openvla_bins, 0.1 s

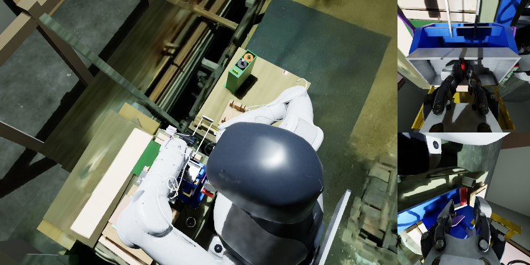R 56 236 1167, -22 90 37, -29 31 -91, 46. L -80 146 1161, 0 30 95, 88 44 -14, 6. Camera 1337, 0 -31 -95

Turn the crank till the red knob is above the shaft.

126 134 131 128 128 128 96 128 131 138 128 128 128 0
